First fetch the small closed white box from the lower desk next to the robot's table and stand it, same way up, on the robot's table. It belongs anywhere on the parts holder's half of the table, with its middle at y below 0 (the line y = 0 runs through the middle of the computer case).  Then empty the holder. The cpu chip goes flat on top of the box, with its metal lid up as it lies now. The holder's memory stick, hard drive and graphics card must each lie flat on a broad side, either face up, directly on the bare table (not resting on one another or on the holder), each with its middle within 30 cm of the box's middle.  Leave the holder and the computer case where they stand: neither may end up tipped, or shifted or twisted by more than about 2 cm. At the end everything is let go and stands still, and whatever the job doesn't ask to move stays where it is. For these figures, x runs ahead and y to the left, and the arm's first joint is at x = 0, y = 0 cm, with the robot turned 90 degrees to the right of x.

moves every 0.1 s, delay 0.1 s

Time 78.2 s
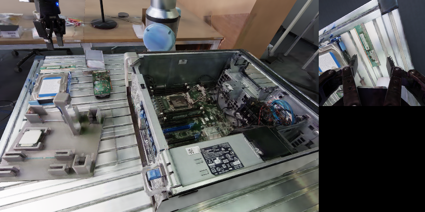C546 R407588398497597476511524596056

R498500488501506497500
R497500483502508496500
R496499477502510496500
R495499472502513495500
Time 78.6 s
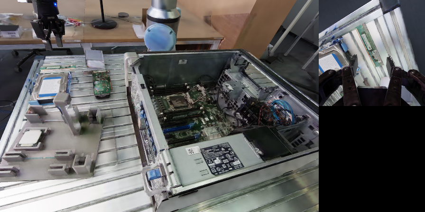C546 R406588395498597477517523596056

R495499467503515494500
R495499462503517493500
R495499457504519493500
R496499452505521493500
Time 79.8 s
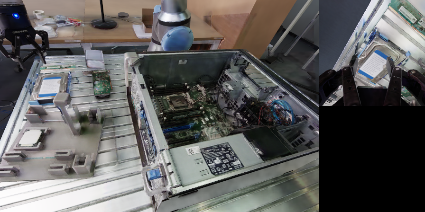C546 R406587356504599488569506572056

R517501427507528497500
R520501427507528498500
R523501428506527499500
R525501429506527499500
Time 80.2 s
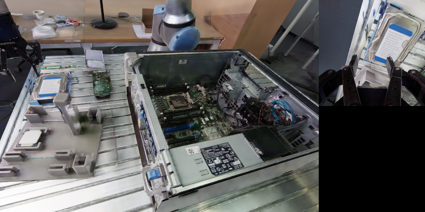C546 R409587341504600492583501556056

R527501431505526500500
R529502433505525500500
R530502436505524501500
R530502440504522501500
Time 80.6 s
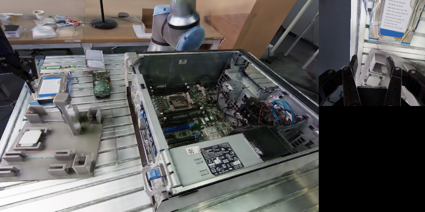C546 R416587324503600496593499537056

R530502445504521501500
R529502450503519501500
R527502455503517501500
R525502461502515502500
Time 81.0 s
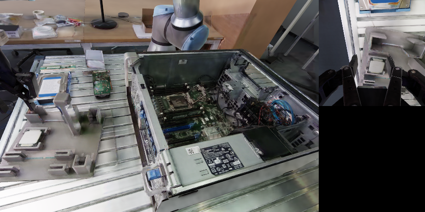C546 R423587311502600499598499521056

R522502468502513502500
R518502475501510501500
R513501482501507501500
R508501488501504500500
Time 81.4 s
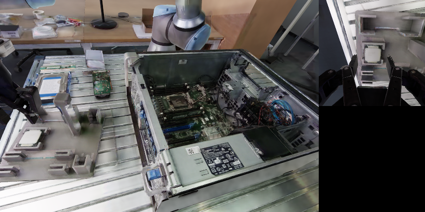C546 R428588303500600500599500510056

R505501493
R502501496
R501501498
hold
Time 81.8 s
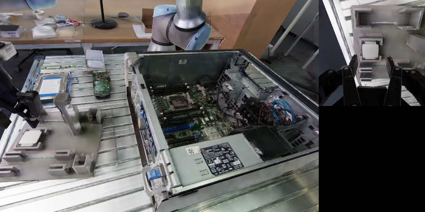C546 R429588302501600500600499509056

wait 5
R500505500
R500511500
R500516500
R500520500
R500522500
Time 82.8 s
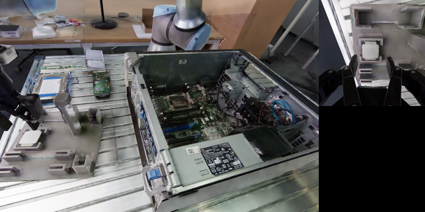C546 R428591302501600501600499509056

R500522500
R500523501
R500523501
R500522501
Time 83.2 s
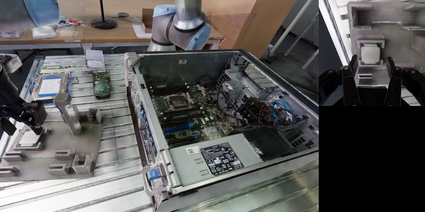C546 R428596302501600501600499509056

R500521501
R500518501
R500516501
R500511501500500500460
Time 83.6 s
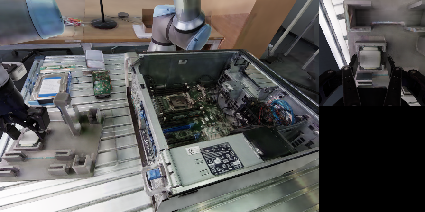C546 R428601302501600501600499509056

R500508501500500500460
R500504501500500500460
R500503501
R500501501500500500460
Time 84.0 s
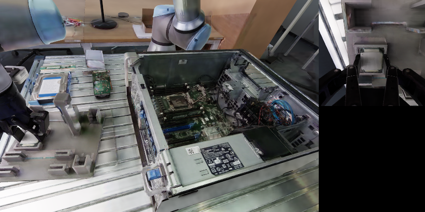C546 R428602302500600500600499509044

R500501501500500500460
R500501501500500500460
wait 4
R500496501
R500490501
R500485501
R500480501
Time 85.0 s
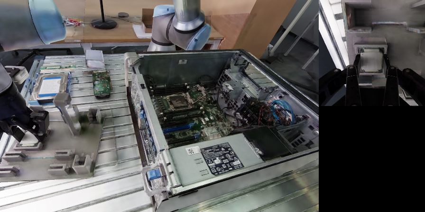C546 R429601302501600501600499509044

R499476499
R499475499
R499474499
R499474500
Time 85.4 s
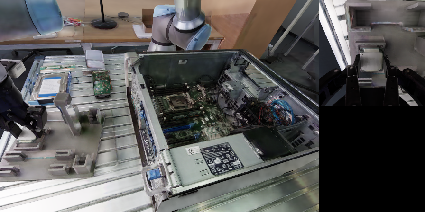C546 R429597302501600501600499509044

R499474500
R500474500
R500480500
R499485500
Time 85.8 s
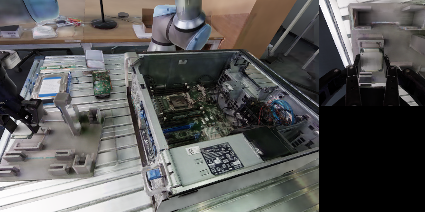C546 R429591302501600501600499509044

R499490499
R499494499
R499496499
R500496500
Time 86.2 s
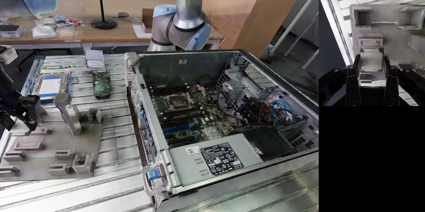C546 R429589302501600501600499509044

R500497500
R500498500
hold
hold
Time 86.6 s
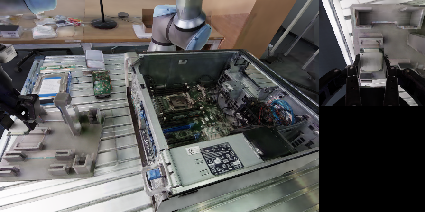C546 R428589302500600500600500509044

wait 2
R497499506
R490496522
R481490548500498500490
R473484578500496500490
R469480608500495500490
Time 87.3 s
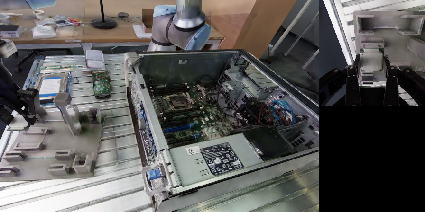C546 R425586312500600500599499510044

R471478634500494500490
R480483610500495500490
R489485623500494500490
R500489632500494500490
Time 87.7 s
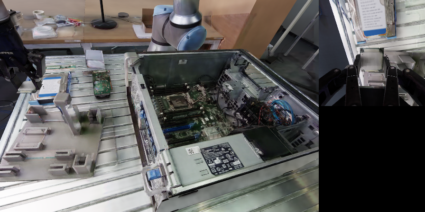C546 R419582338500600500599499514044

R503492606500495500490
R514496616500494500490
R527500619500493500490
R539506623500493500490
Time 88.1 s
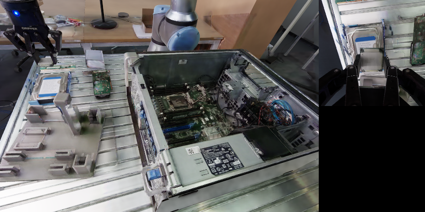C546 R422580370500600500598499520044

R535506596500494500490
R541511588500494500490
R544515577500494500490
R546517570500495500490
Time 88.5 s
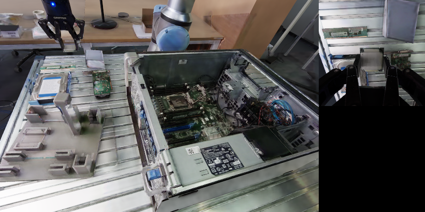C546 R430581391500600500597499525044

R543518559500495500490
R535515543500496500490
R524511527
R514507515
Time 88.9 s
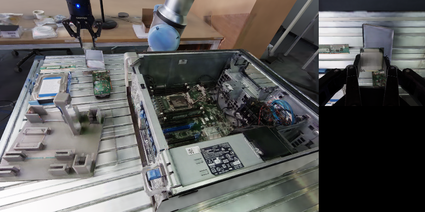C546 R440585405500600500596500529044

R507504508
R503502504
R502501502
hold
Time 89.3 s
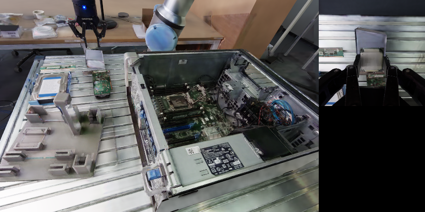C546 R442586406500600500596500529044

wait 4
R499505499
R500511499
R500516499
R500520499
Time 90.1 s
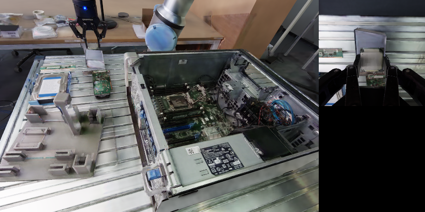C546 R442588406500600500596500529044

R500520500
R500520500
R500517500
R500515500
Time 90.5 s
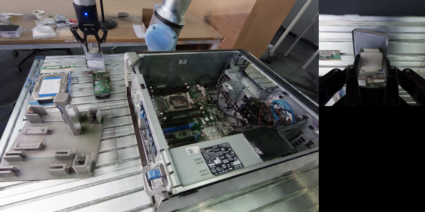C546 R442593406500600500596500529044

R500511500500501500514
R500507500500501500514
R500504500500501500514
R500502500500500500514
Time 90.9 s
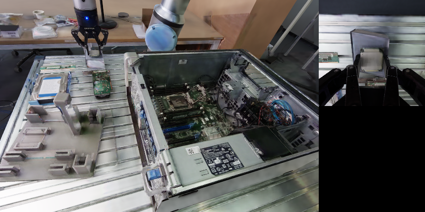C546 R442595406500600500596500529052

R500501500500500500511
hold
hold
hold
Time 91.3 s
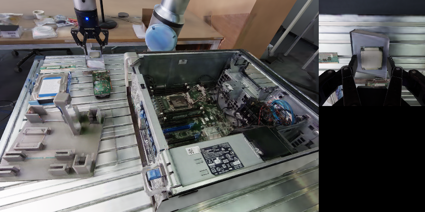C546 R442595406500600500596500529057

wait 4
R500494500
R500488500
R500483500500500500530
R499478500500500500530
R499476500500500500530
R499475500500500500530
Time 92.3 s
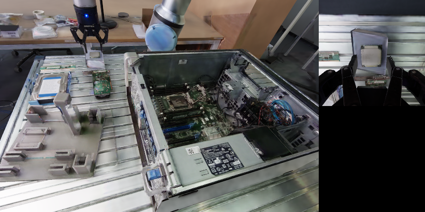C546 R442591406501600500596499529071

R499475500500500500517
R500475500
R500475500
R500475500
